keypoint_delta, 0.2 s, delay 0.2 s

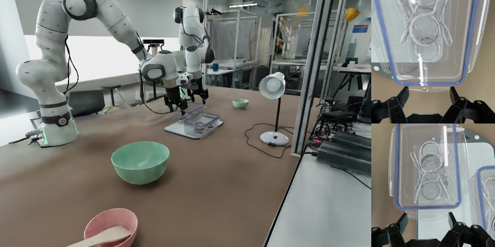R -47 383 1179, 15 96 22, 82 0 -58, 79. L 84 373 1366, 13 97 21, -82 -1 58, 79. Camera 465, 0 36 93, 100 1 0

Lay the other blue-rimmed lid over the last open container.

R502504497534501478468500524 L499508498535500478469499523
